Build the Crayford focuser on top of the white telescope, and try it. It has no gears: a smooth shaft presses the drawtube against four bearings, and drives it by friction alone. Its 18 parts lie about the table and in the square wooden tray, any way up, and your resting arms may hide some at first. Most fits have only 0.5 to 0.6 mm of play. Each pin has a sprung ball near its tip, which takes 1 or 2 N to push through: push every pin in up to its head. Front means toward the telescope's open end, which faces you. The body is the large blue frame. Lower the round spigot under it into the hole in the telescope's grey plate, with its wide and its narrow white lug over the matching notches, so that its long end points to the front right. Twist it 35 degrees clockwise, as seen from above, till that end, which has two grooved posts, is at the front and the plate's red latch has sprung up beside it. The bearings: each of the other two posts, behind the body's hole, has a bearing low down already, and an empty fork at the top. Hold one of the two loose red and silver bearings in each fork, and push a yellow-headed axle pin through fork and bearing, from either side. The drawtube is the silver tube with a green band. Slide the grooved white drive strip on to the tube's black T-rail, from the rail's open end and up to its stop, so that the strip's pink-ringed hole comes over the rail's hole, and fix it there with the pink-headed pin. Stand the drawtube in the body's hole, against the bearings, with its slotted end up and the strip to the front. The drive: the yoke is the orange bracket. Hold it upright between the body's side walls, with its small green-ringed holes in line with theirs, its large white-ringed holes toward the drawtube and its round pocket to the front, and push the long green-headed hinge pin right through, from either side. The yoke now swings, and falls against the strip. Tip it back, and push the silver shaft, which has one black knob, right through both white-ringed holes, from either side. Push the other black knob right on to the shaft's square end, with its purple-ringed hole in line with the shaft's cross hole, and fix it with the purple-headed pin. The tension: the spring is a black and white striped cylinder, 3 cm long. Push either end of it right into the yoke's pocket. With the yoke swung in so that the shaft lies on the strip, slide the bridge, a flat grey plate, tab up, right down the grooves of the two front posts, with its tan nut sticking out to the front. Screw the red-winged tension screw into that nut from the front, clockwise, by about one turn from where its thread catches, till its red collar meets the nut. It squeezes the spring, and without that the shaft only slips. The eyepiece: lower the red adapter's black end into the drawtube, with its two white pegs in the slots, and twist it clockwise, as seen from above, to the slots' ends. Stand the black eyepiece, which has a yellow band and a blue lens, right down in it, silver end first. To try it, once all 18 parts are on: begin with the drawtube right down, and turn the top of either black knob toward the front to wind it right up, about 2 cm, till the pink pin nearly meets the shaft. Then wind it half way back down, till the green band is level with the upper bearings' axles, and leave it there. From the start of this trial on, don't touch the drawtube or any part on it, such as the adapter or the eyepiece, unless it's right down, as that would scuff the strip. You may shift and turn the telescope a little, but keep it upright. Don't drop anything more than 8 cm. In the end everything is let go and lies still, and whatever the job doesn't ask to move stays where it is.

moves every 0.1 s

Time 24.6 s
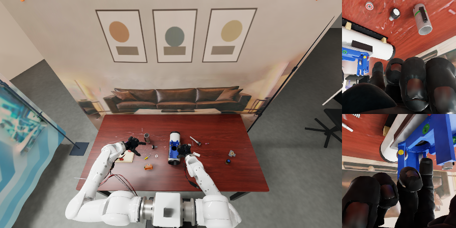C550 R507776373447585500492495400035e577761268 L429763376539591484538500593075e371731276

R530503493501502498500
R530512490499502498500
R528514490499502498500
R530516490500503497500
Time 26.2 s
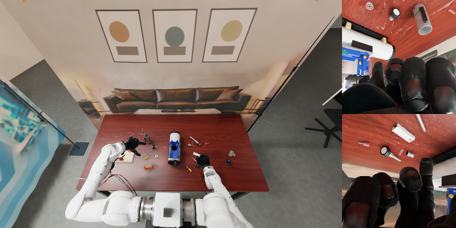C550 R547797361460591509478499403035e590747245 L429763376539591484538500593075e371731276

R531524489499504496500
R520517491499502498500
R518515493499502498500
R518516493499502498500
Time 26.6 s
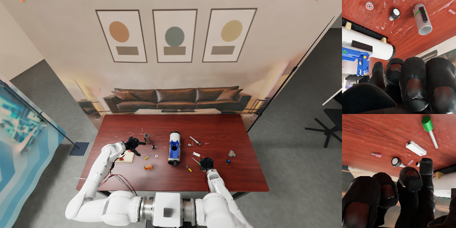C550 R556803358463592510474500403035e591745242 L429763376539591484538500593075e371731276

R520518492499502498500
R516515493499502498500
R510510495
R507508496
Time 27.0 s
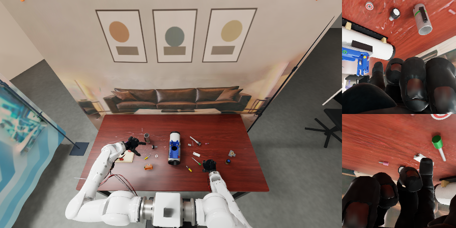C550 R561808356466593510472500404035e591744241 L429763376539591484538500593075e371731276

R506509497
R506510496500500499500
R505508497
R504507497
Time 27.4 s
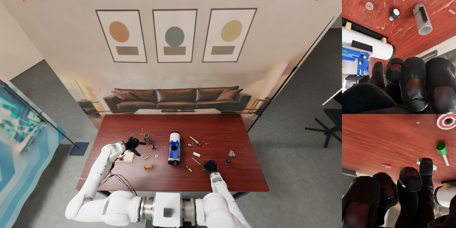C550 R564811356467594511471501404035e590744240 L429763376539591484538500593075e371731276

R503507497499501500500
R503507497
R502506497
R501504498
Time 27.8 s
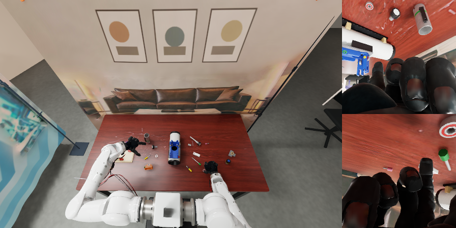C550 R565813355467594511470501405035e590744240 L429763376539591484538500593075e371731276

R499502499
hold
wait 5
R497507498
R495512498
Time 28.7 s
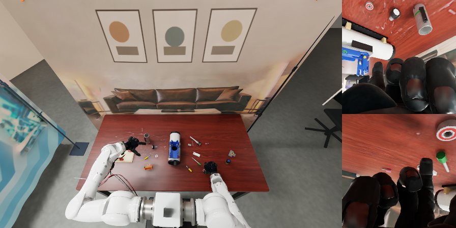C550 R564815354467594510471500404035e589745240 L429763376539591484538500593075e371731276

R495514497
R497508499
R499507500
R500507501
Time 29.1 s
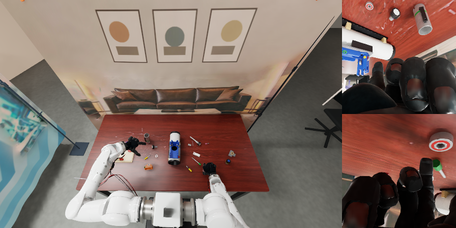C550 R563818354467594510471500404035e588747241 L429763376539591484538500593075e371731276

R500508500
R500507500
R500507500
R500507500
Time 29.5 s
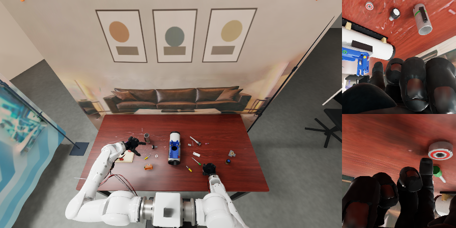C550 R563821354467594510471500404035e587748242 L429763376539591484538500593075e371731276

R500504500
hold
hold
hold
hold
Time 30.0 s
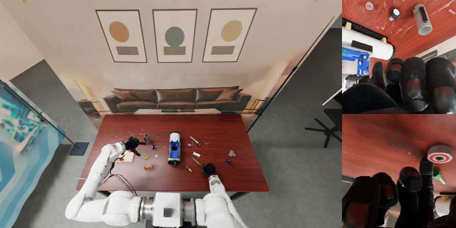C550 R563822354467594510471500404035e587748242 L429763376539591484538500593075e371731276

R500500500500500500478
R500500500500500500478
R500500500500500500491
hold
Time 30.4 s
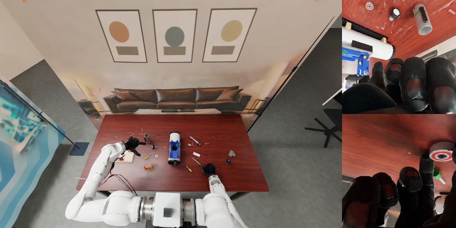C550 R563822354467594510471500404023e587748242 L429763376539591484538500593075e371731276

hold
hold
R500500500500500500507
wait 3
R499491500
R498481500
R489472502503498502500
R481470503505496503500
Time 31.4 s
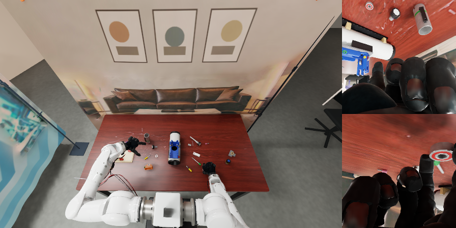C550 R560814354465593512472502404023e588746240 L429763376539591484538500593075e371731276

R473468503509493506500
R470466504512490508500
R469468505512490509500
R468468506512490509500
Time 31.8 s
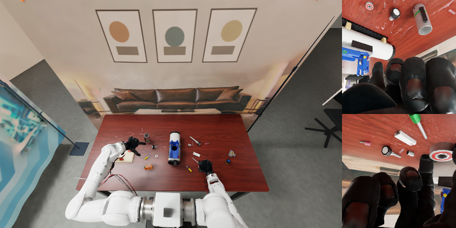C550 R548801357454586521484516402023e588745240 L429763376539591484538500593075e371731276

R467468506513490509500
R466467506513490509500
R466468506513489509500
R466468507513489509500
